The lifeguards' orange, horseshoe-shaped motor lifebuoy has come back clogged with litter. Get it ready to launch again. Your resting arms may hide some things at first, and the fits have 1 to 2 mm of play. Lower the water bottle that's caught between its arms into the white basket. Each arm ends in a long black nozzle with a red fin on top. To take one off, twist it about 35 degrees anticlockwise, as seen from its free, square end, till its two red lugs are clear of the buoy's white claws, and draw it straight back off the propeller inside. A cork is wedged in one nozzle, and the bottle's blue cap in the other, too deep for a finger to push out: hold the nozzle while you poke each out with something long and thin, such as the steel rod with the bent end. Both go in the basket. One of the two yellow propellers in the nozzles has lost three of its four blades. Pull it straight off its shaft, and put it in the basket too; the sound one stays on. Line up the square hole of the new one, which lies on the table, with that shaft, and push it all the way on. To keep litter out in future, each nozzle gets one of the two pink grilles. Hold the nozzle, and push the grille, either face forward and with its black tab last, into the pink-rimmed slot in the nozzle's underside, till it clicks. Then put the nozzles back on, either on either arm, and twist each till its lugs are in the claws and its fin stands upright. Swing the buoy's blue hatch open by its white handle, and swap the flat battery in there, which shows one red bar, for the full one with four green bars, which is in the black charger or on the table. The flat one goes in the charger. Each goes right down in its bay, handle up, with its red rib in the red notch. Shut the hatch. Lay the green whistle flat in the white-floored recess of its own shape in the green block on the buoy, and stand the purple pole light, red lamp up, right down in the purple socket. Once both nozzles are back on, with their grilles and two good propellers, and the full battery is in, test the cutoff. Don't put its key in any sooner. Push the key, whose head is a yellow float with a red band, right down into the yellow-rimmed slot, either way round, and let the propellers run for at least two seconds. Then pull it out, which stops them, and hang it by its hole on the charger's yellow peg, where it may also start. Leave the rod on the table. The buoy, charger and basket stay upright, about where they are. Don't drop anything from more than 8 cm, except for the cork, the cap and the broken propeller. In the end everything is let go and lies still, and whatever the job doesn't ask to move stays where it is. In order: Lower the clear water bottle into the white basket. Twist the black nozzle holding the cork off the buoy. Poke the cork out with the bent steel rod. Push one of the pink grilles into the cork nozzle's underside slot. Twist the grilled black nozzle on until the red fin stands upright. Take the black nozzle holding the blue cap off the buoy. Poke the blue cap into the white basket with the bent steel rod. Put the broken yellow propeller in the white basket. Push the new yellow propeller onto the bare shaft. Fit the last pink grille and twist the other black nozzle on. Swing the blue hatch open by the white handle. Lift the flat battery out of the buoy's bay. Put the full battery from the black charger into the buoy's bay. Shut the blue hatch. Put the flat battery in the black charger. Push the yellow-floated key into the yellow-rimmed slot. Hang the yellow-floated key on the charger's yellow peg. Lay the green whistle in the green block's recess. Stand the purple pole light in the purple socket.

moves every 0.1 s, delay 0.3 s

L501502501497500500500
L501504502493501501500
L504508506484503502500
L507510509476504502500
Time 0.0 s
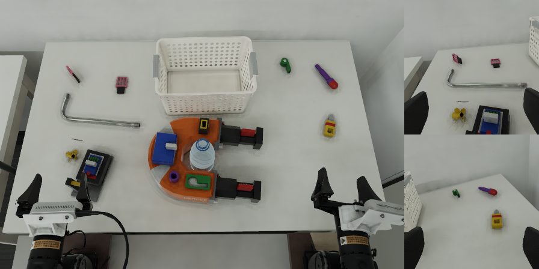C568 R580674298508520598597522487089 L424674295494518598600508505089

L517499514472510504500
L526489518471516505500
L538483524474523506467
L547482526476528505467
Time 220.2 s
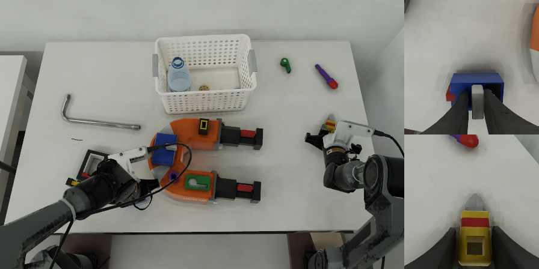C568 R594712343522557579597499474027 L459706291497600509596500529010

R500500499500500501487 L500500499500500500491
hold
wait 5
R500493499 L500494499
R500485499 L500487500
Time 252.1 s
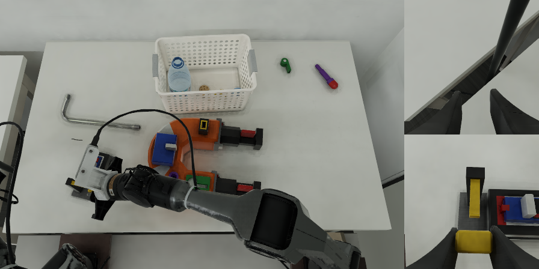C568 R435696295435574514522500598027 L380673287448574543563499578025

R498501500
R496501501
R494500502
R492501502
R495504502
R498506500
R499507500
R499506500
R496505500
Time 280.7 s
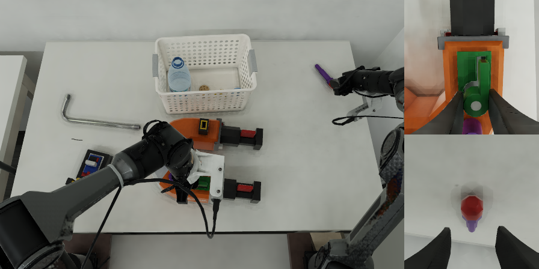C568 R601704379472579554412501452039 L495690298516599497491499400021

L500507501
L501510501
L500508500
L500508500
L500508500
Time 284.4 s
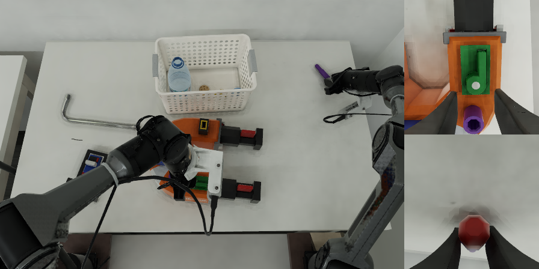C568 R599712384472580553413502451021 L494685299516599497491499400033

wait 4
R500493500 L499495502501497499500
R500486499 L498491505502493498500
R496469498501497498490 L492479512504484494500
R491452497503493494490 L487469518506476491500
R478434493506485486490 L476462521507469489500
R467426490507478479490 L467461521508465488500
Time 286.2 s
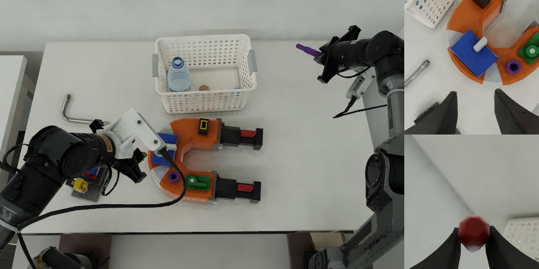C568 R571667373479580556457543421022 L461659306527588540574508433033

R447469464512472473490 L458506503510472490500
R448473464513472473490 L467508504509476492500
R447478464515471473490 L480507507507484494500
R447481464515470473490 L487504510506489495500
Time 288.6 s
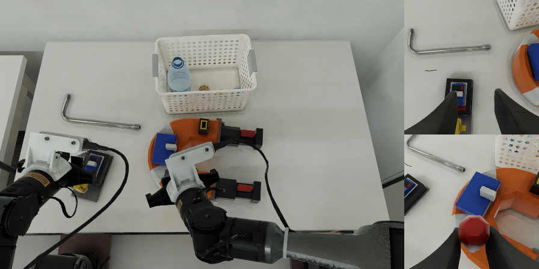C568 R487668298468571562592509538022 L436660303511574566599499484033

R496503511509496494490
R496504511509496494490
R497502510508497495490
R498499508507497496490
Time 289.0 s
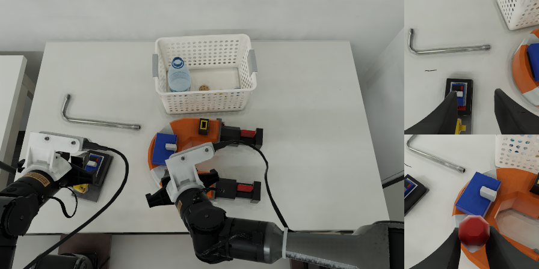C568 R486669298468571563592508538022 L436660303511574566599499484033

R499496506505498498490
R500496504504499499490
R500498502
hold
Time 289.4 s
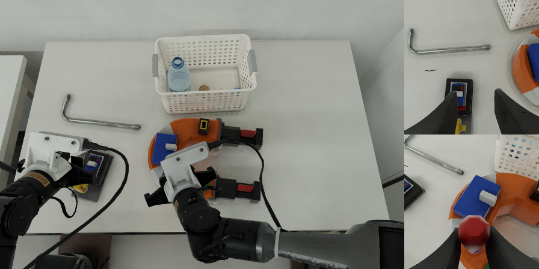C568 R485670300469568566591502541022 L436660303511574566599499484033

hold
hold
hold
R501503500
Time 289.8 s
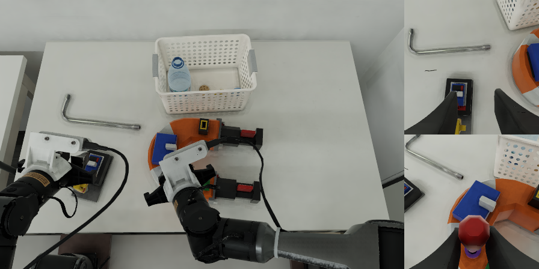C568 R485669301468567567591501542022 L436660303511574566599499484033

R501506501
R501505501
R500506501
R499506500
R499505500
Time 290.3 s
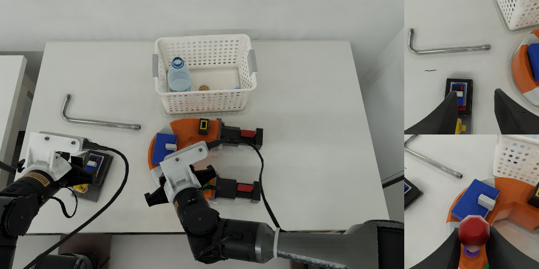C568 R486670301469567567591500542022 L436660303511574566599499484033

R500503500
hold
hold
hold
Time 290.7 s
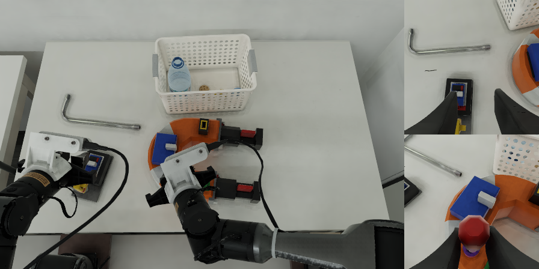C568 R486672301469567567591501541022 L436660303511574566599499484033

R499503501
R499505501
R500507500
R500508500
R500509500
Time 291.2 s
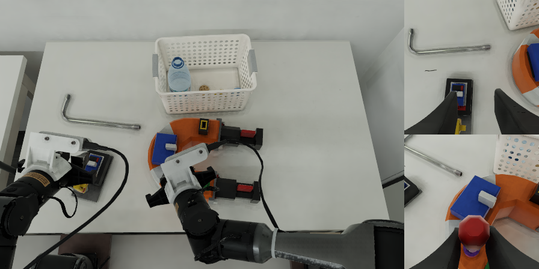C568 R485673301468567567591501542022 L436660303511574566599499484033

R500509500
R500509500
R500509500
R500509500
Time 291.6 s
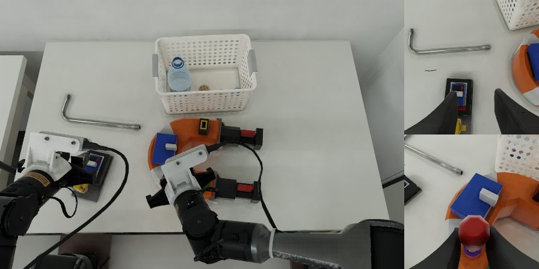C568 R485675301468567567591501542022 L436660303511574566599499484033

R500509500
R500509499
R500508499
R500506500
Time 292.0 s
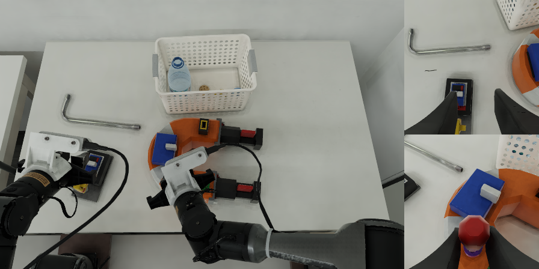C568 R485678301468567567590500543022 L436660303511574566599499484033

R501505500
R500500500500500500490
hold
hold
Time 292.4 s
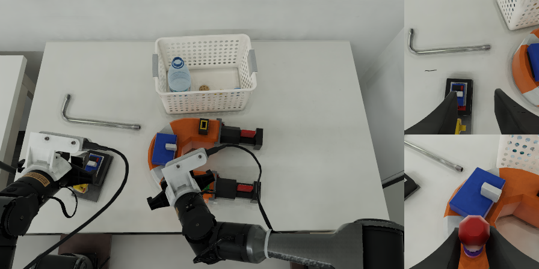C568 R485678301468566568590500543022 L436660303511574566599499484033

hold
R500500500500500500517
R501500500500500500517
R501500500500500500511
R503500501
R504495496
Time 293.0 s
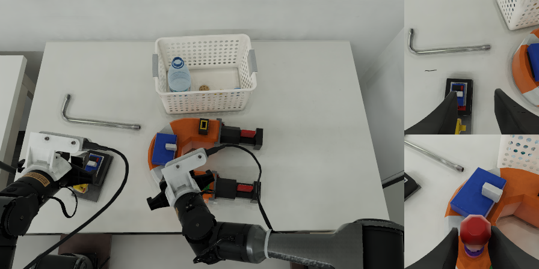C568 R484679300466566567590501544037 L436660303511574566599499484033

R506490492
R520482483499501498500
R533474474498499497500
R555477478495496494500
R570485484493494492500
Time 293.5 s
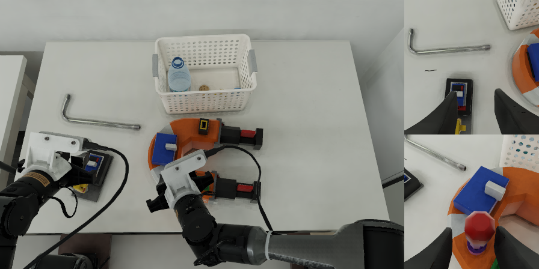C568 R485677298466566567590501544037 L436660303511574566599499484033

R578491491492493492500
R579495495491494494500
R577495498493496497500
R574496499494498500500
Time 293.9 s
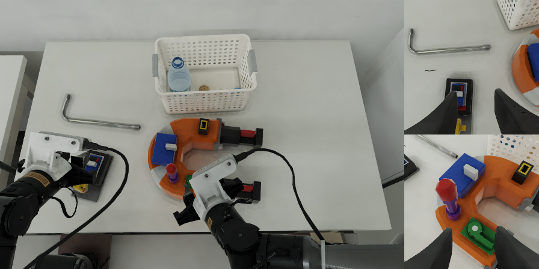C568 R506669292466572561587499550037 L436660303511574566599499484033

R569495503497504502500
R565495506499508503500
R558494511500513503500
R553493515501515502500
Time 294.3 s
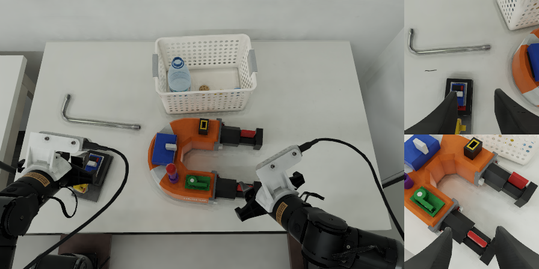C568 R535665293468575557587500549037 L436660303511574566599499484033

R545492520502517502500
R539491524502516501500
R529489527502513502500
R521486529503510503500
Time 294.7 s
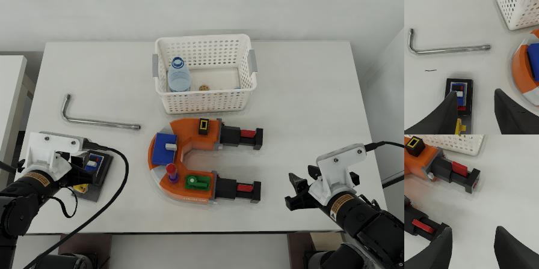C568 R559663296481575564596500528037 L436660303511574566599499484033

R511487528503506504500
R504489526503503505500
R497490522504501506500
R493490520504500506500
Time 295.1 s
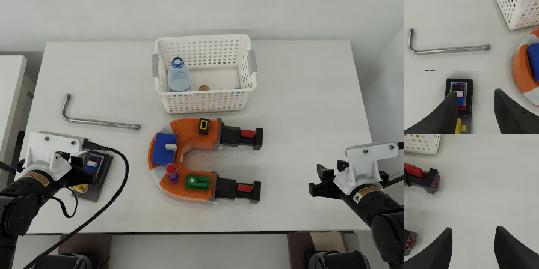C568 R571662300494576565599496514037 L436660303511574566599499484033

R491490519505500507500
R490491518504500507500
R490491518504500507500
R490491518504500507500
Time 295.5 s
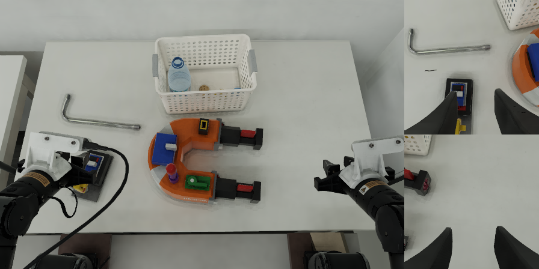C568 R572662301496576564599495513037 L436660303511574566599499484033

R492492515505500506500
R494493510504500504500
R497495506503500502500
R498498503
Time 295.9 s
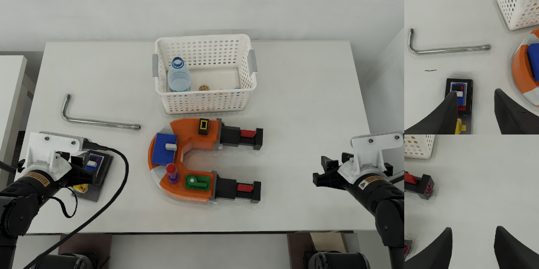C568 R571661304493575565599498513037 L436660303511574566599499484033

R499499501
hold
hold
hold
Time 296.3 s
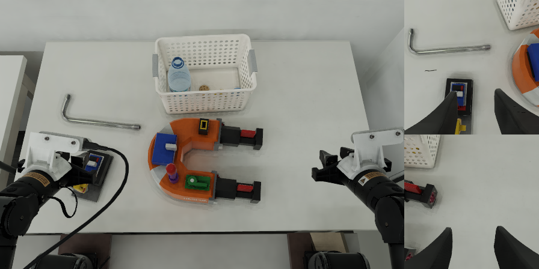C568 R570659306492574567599499513037 L436660303511574566599499484033

hold
hold
hold
hold
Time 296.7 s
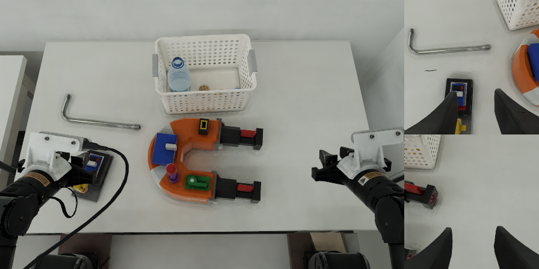C568 R570659306492574567599500513037 L436660303511574566599499484033

hold
hold
hold
hold
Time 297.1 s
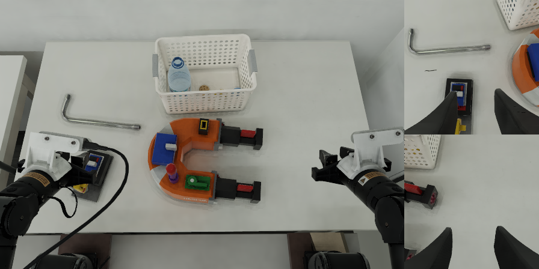C568 R570659306492574567599500513037 L436660303511574566599499484033

hold
hold
hold
hold
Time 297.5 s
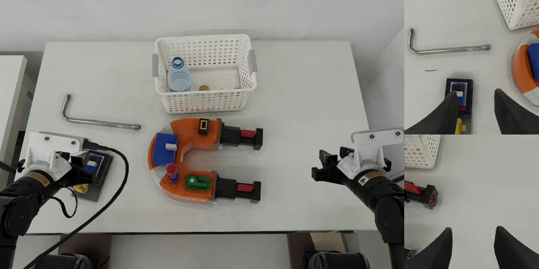C568 R570659306492574567599500513037 L436660303511574566599499484033

done
